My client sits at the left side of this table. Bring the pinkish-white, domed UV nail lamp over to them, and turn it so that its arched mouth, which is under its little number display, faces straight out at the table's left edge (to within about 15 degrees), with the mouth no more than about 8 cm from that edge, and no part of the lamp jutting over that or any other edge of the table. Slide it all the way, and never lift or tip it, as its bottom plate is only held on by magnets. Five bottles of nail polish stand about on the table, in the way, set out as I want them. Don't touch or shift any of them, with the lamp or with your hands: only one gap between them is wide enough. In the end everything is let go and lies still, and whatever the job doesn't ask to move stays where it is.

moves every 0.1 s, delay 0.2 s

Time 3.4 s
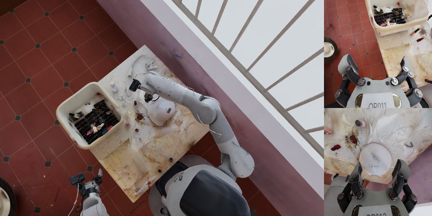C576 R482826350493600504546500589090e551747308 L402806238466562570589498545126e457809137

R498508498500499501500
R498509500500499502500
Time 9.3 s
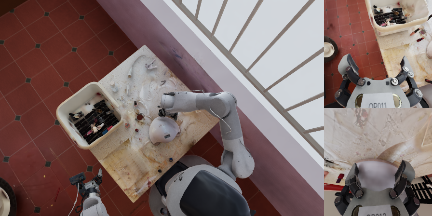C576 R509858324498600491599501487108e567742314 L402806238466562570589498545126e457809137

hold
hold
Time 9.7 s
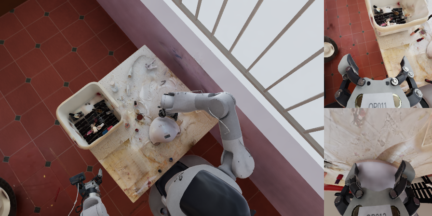C576 R509858324499600490599500487108e566742313 L402806238466562570589498545126e457809137

hold
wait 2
R498500492499503500500
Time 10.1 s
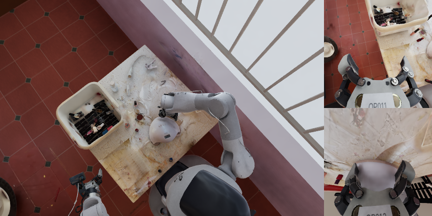C576 R510858324499600490599500487108e566742313 L402806238466562570589498545126e457809137

R497500485499505500500
R496500479500507500500
R495500476500509500500e489488490
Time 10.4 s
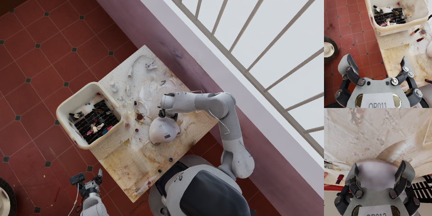C576 R509858323498599490599500484108e566742313 L402806238466562570589498545126e457809137

R494500474499509500500e486487489
R495500477501510499500
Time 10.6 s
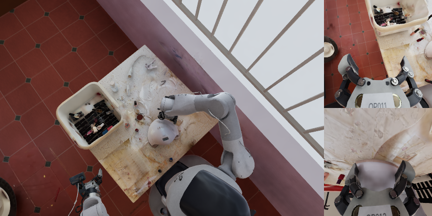C576 R509858320498600490598500479108e566741313 L402806238466562570589498545126e457809137

R494500476501510500500
R493500475500510500500
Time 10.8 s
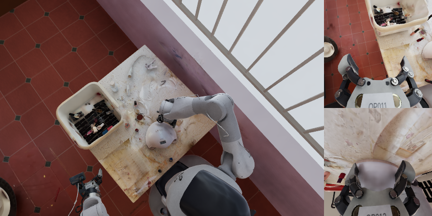C576 R507858314497599490596500471108e563738310 L402806238466562570589498545126e457809137

R492500475499510500500
R491500476500509500500
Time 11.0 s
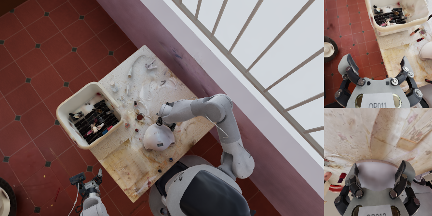C576 R505859308496599491592500461108e560736308 L402806238466562570589498545126e457809137

R491499476500509500500
R491499476500509500500e499505503
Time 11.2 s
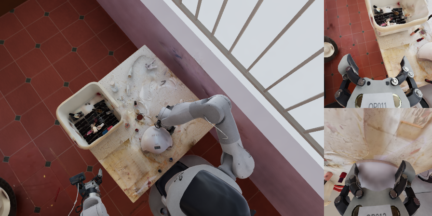C576 R504859303495599491589500454108e559735307 L402806238466562570589498545126e457809137

R491500478500508500500e502510507
R490502475498509500500
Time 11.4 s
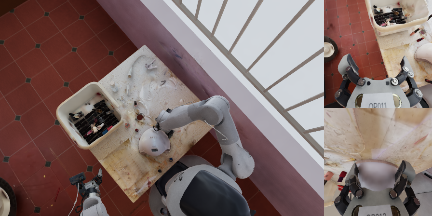C576 R502858299495600492585500447108e557735306 L402806238466562570589498545126e457809137

R491502475498508500500
R490502474497508501500
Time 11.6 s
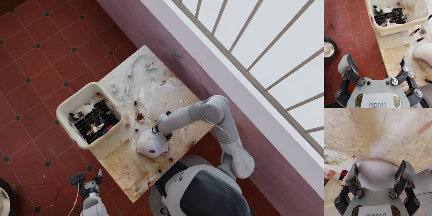C576 R500858296494600494581501442108e558737308 L402806238466562570589498545126e457809137

R489502472497509501500e513550520
R488503472497509500500e507549514
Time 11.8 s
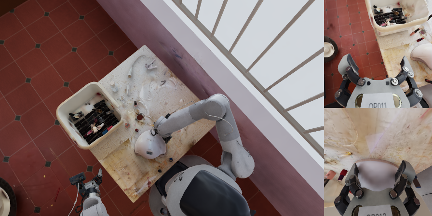C576 R498858292494600495577501437109e561744312 L402806238466562570589498545126e457809137

R486503471497509500500
R485502473497510501500
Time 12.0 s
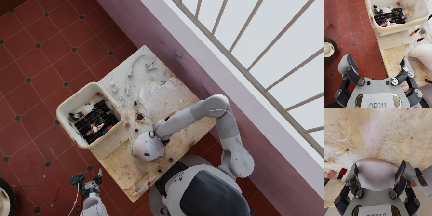C576 R496858289493600495574502433109e564751315 L402806238466562570589498545126e457809137

R492502483498505500500e499528502
R493503486498504500500
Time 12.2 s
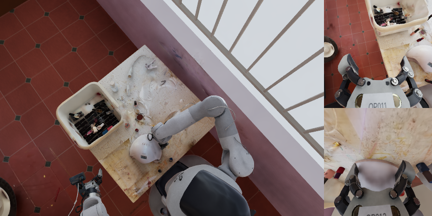C576 R493858283492600495568501426109e563760317 L402806238466562570589498545126e457809137

R491503486498507500500
R491502486499506500500e494523497
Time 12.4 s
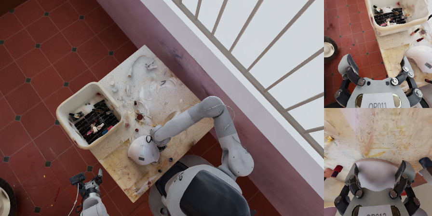C576 R491858281492600495566501425109e563764317 L402806238466562570589498545126e457809137

R495502492500503500500e500526499
R496503492498503500500
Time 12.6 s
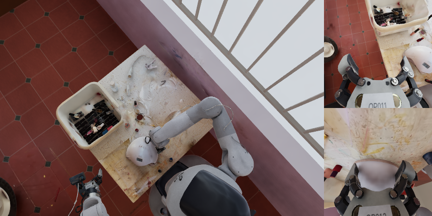C576 R489858278491599495561501421109e561767316 L402806238466562570589498545126e457809137

R496503493498504499500
R495503493499504499500e498521497
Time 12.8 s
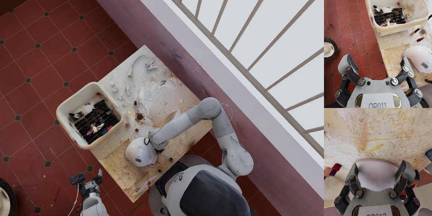C576 R488858277491599495560501420109e561771316 L402806238466562570589498545126e457809137

R495503493500503500500e499525497
R495503491498504500500
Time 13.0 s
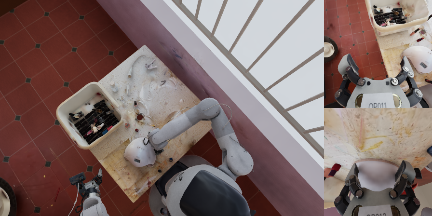C576 R487858276491599495558501418109e560773316 L402806238466562570589498545126e457809137

R496503492498503499500
R497502495
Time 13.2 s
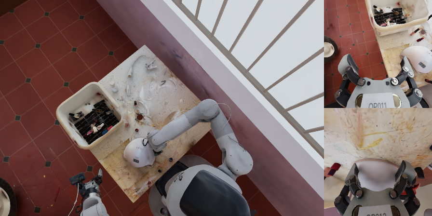C576 R486858275491599495556501417109e560777315 L402806238466562570589498545126e457809137

R500503497e501512498
R501503498e502512499
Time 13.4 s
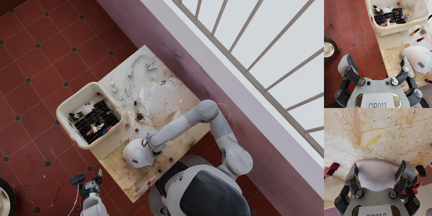C576 R485858274491599495554501416109e559778314 L402806238466562570589498545126e457809137

R501503498
R501503499
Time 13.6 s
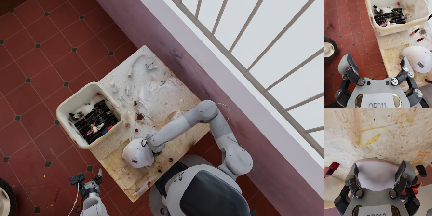C576 R484858274491599495554501416109e559780314 L402806238466562570589498545126e457809137

R502503499
R502503499
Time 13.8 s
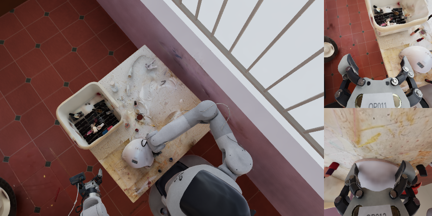C576 R484858273491599495554500416109e559781314 L402806238466562570589498545126e457809137

hold
hold
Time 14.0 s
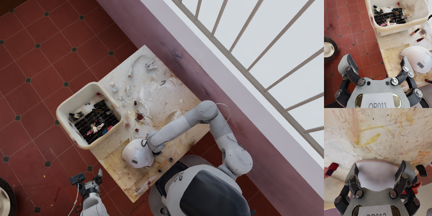C576 R484858273491599494554500416109e559781314 L402806238466562570589498545126e457809137

hold
hold
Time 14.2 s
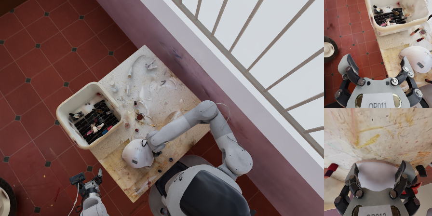C576 R485858273492599494554500416109e559781314 L402806238466562570589498545126e457809137

R495500495500504500500
R490499490500508500500
R483499483500511501500
R480500479500512501500e480517485
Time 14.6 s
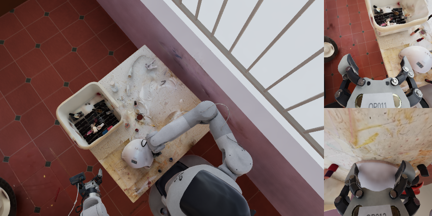C576 R484858272491599495551500414109e557782313 L402806238466562570589498545126e457809137

R477500478500513500500e478520481
R476500477499514500500
